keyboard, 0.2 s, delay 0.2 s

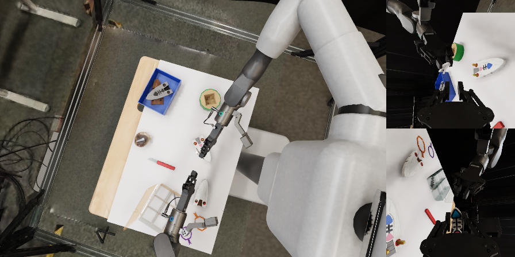R 32 739 -56, -49 22 -85, -33 -94 -6, 21. L -1 737 -130, 35 30 89, 21 90 -38, 16. Camera 927, -1 100 6, 100 1 0

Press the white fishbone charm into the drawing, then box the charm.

R> d9 r11 w4 k3 q3 j7 x21 L> d5 r11 w15 i4 e6 j3 x1
